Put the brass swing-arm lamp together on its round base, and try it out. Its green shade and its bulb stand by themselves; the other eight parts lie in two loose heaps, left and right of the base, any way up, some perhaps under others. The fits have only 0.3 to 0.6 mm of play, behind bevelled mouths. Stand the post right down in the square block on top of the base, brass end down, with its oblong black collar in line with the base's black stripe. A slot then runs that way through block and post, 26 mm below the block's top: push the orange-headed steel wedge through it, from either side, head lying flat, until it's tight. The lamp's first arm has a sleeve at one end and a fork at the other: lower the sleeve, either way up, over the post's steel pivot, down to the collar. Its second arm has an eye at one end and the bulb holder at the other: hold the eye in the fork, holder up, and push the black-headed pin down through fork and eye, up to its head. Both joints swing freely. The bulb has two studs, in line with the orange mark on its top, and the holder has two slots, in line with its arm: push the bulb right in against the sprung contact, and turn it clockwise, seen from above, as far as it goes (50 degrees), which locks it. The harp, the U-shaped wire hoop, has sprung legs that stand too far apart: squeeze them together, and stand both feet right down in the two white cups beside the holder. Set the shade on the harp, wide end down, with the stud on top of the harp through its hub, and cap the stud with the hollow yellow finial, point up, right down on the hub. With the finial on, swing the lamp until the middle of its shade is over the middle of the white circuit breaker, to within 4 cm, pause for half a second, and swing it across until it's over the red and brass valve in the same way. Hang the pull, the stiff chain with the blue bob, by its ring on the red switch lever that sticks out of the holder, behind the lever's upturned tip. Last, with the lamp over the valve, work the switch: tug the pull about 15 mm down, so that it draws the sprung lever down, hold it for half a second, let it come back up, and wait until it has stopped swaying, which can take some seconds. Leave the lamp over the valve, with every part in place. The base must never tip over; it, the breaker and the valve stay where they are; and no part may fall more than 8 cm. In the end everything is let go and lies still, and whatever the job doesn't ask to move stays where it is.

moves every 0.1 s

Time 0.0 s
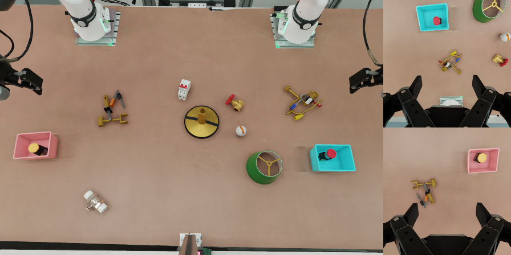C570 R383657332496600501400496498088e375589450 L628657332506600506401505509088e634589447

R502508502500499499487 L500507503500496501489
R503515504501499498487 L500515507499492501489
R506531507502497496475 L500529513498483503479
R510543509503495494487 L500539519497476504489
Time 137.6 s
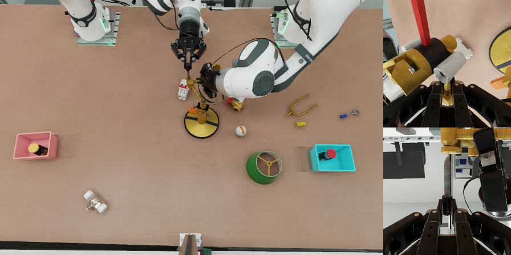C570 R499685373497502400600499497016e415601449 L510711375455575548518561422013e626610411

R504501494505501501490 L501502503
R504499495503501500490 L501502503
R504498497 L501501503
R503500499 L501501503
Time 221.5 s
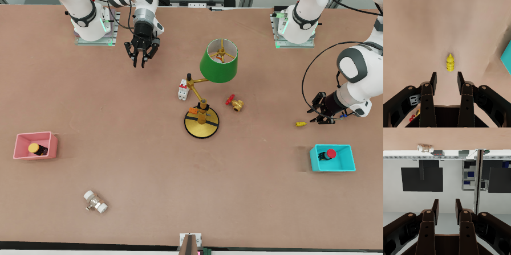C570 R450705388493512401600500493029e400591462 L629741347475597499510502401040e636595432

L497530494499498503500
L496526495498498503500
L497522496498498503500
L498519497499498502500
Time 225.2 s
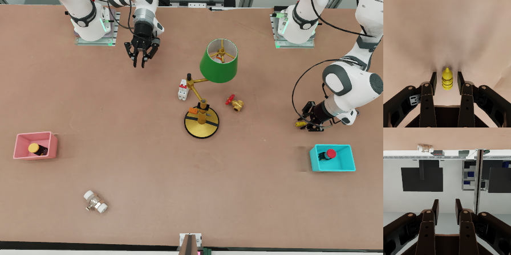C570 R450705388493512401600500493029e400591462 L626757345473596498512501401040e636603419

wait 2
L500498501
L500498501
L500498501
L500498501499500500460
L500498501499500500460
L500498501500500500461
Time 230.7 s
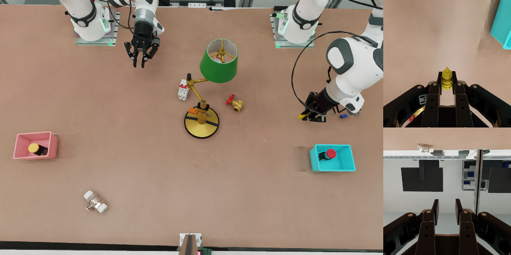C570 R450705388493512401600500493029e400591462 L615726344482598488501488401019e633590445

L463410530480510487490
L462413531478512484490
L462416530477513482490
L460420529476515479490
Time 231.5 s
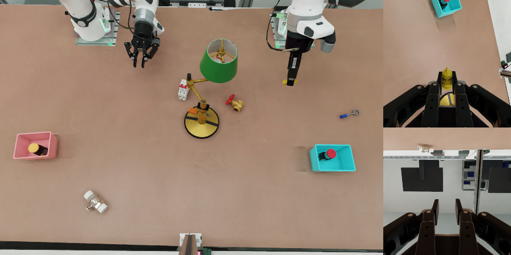C570 R450705388493512401600500493029e400591462 L586682357511586450459458419019e628589491

L469440519480513467490
L467443516481511465490
L465446514482510464490
L462449513483509463490
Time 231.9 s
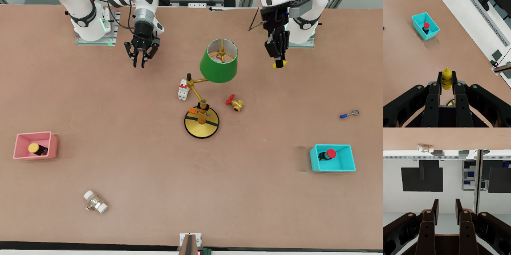C570 R450705388493512401600500493029e400591462 L573666364530567432435463434019e621594503

L460452512484508463490
L454454514486506462490e458518510
L449456515487505462490e453519504
L441459517490503467490
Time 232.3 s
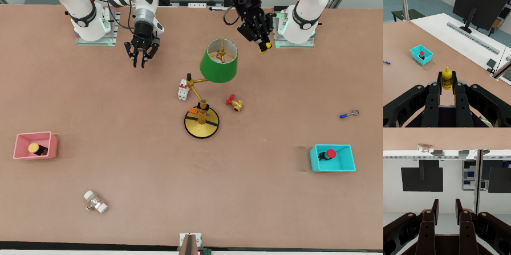C570 R450705388493512401600500493029e400591462 L558653370545541421420480444019e611598505

L434463518493502472490
L436474517497500481490
L440484514500500488490
L452499509502499493490
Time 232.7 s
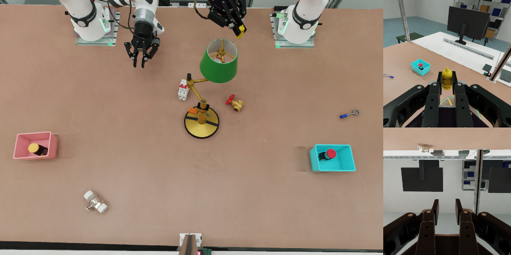C570 R450705388493512401600500493029e400591462 L538645377550527418416490446019e600603503

L462512506503499495490
L476523503504499496490
L487530502504498497490
L496530500503498497490
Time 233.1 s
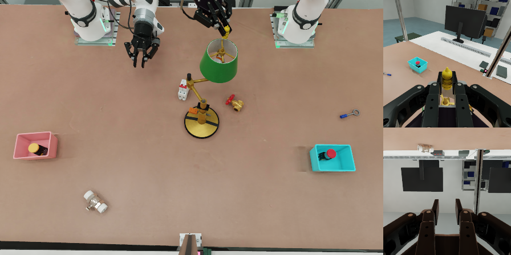C570 R450705388493512401600500493029e400591462 L529649379549528418416492447019e594605500

L500529499502498497490
L500526499501498498490e482521512
L501526498
L501522497
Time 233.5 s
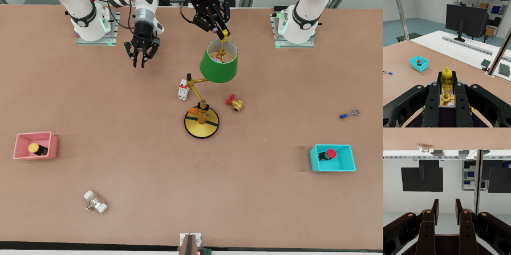C570 R450705388493512401600500493029e400591462 L528653379550527418416493446019e591607501

L502518496
L502516496
L503515496
L503515497
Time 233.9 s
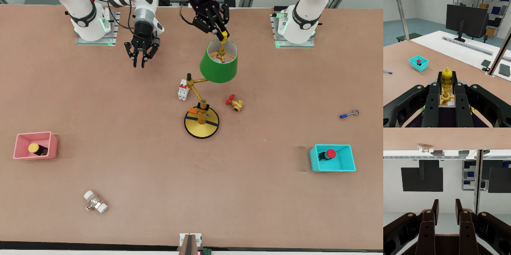C570 R450705388493512401600500493029e400591462 L528655379551527418416493446019e590609502

L503512497
L502507498
L500503499
hold
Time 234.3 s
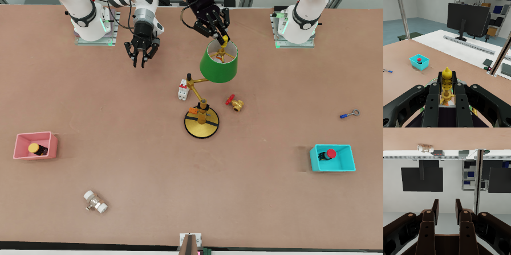C570 R450705388493512401600500493029e400591462 L529658378552527419417493445019e588611503

hold
L499498501
hold
hold
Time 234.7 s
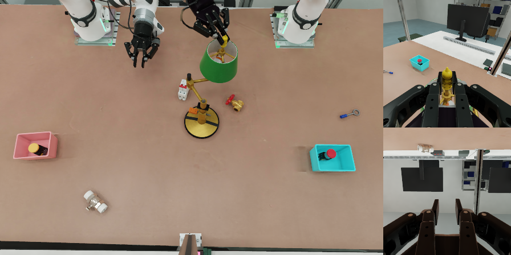C570 R450705388493512401600500493029e400591462 L529658378552526419417494445019e588612504

hold
hold
hold
hold
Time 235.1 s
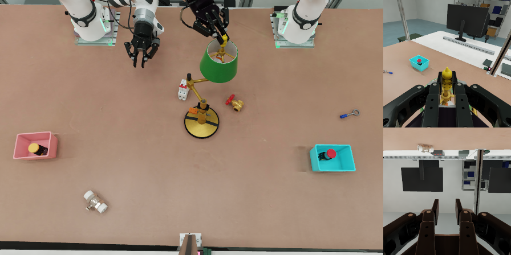C570 R450705388493512401600500493029e400591462 L529657378551527418416494445019e588612504

hold
L501501501
L501501501
L501501501
L501501501
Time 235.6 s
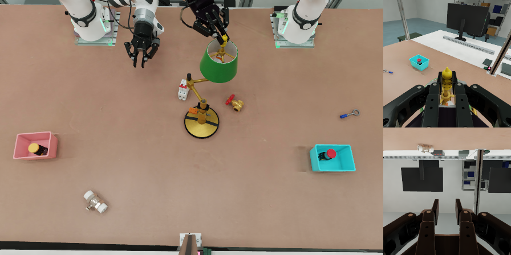C570 R450705388493512401600500493029e400591462 L529657378551527419417494445019e588611503

L501501501
L501501502
hold
hold
hold
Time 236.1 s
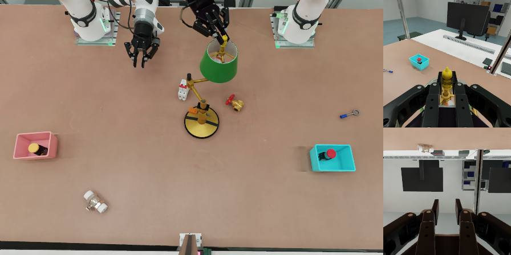C570 R450705388493512401600500493029e400591462 L529657378551528419417494445019e588611503

hold
hold
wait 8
L500501499500501500490
L500502499500502499490
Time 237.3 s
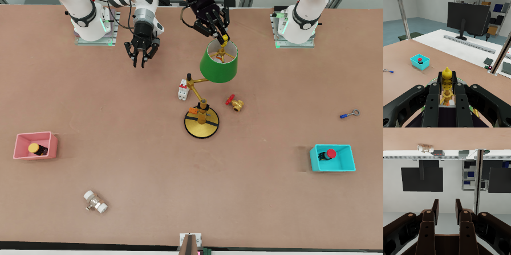C570 R450705388493512401600500493029e400591462 L529658379552528419417495445019e589611503

L500504499500504499490
L500504498500505499490
L500502497500504500490
L500499496500503500490
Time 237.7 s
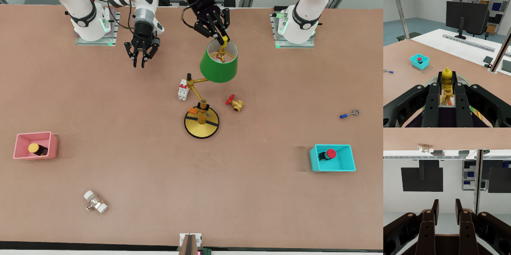C570 R450705388493512401600500493029e400591462 L530660379550528418416496447019e589611504

L500497495
L499497495
L499497495
L499497496
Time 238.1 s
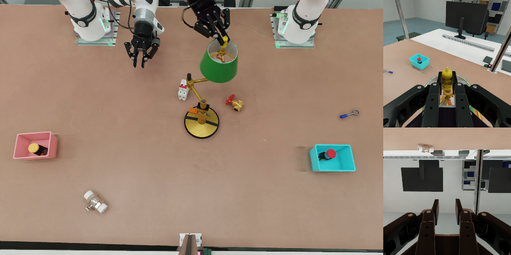C570 R450705388493512401600500493029e400591462 L529659379550528418415496447019e590610504

L499497496
L500498498
L500501499
L500503500
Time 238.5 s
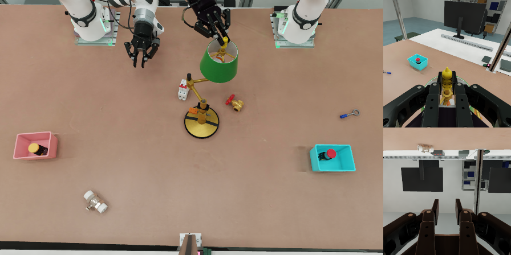C570 R450705388493512401600500493029e400591462 L529659378549529417415496448019e590609503

L499504500
L499505500
L499506501
L499506501
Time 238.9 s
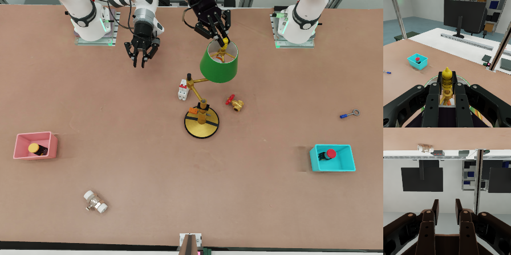C570 R450705388493512401600500493029e400591462 L530660378548529417414497449019e591609503

L498508501
L498510501
L498511501
L498511500
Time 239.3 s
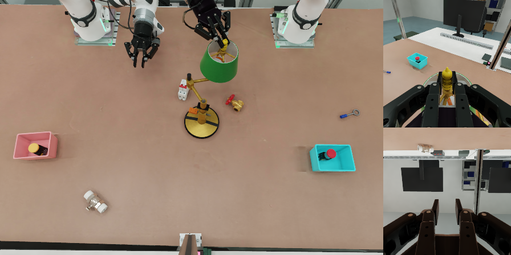C570 R450705388493512401600500493029e400591462 L530662378548529417414497449019e590609504

L498510499
L498511499
L498511499499499501490
L498511499
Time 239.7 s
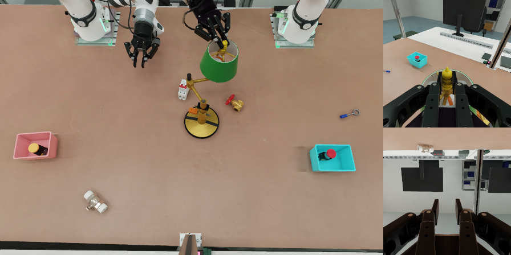C570 R450705388493512401600500493029e400591462 L530664379547530417414497449019e590609504

L498510499
L498509499
L498509499
L498509499
L498509499
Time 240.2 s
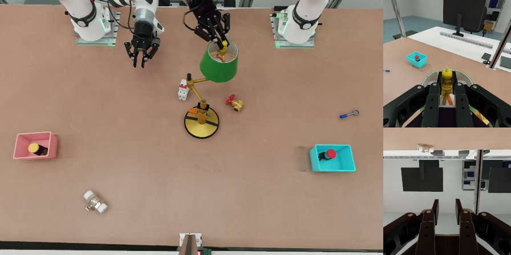C570 R450705388493512401600500493029e400591462 L530664379548530417414496449019e590609504

L499507499
L498507499
L498507499
L498506499
L498506499
L499503500
L501500501
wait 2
L501500501500500500514
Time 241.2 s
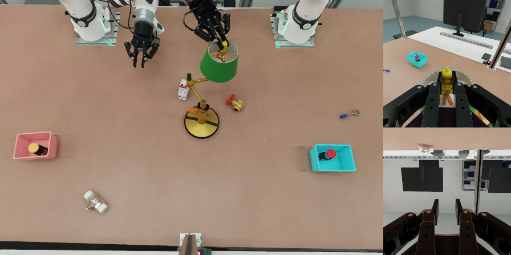C570 R450705388493512401600500493029e400591462 L530664378548529417414496449019e590609503

L501500501500500500509
L501500501500500500509
hold
L500498501
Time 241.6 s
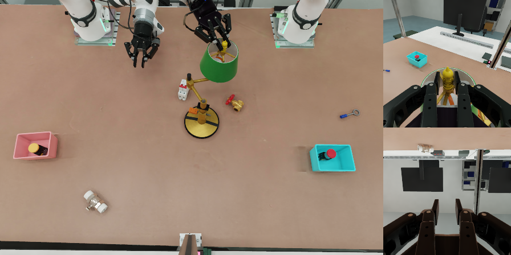C570 R450705388493512401600500493029e400591462 L530665378548530417414496449028e590609504

L499497501
L499497501
L499497500
L500497500
L500497500
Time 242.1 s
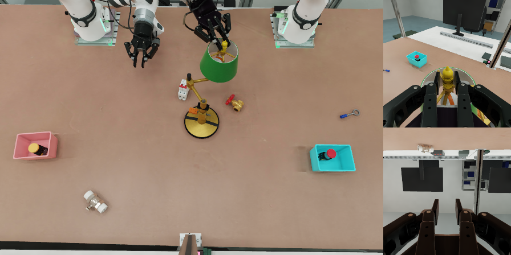C570 R450705388493512401600500493029e400591462 L530665379547530417414496449028e590609504

L500497500
hold
hold
hold
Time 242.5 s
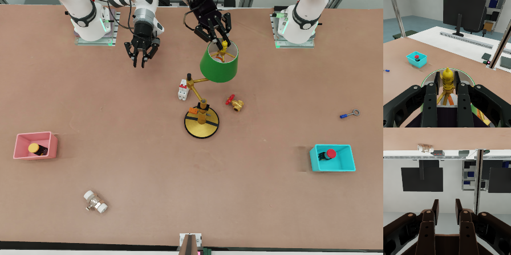C570 R450705388493512401600500493029e400591462 L530664379547530417414496449028e590609504

L499500500500500500471
L499500500500500500471
L500500500500500500472
L500500500500500500480
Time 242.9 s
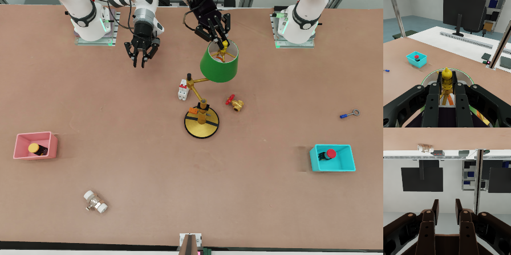C570 R450705388493512401600500493029e400591462 L530664379547530417414496449020e591609504

L500500500500500500480
L500500500500500500480
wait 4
L496500503500501499490
L491499506499503499490
L483499511499506499490
L476499516498509498490
L466500520498513498490
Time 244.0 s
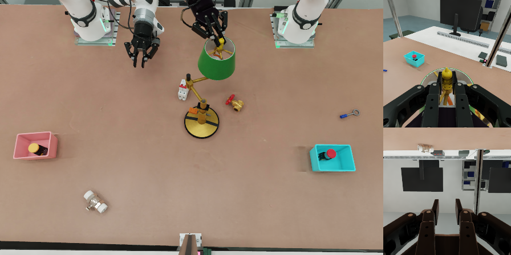C570 R450705388493512401600500493029e400591462 L526664382544529415412495453020e591610506

L458500521498517497490
L451500518497519496490
L450500515497519495490
L450500508497518495490
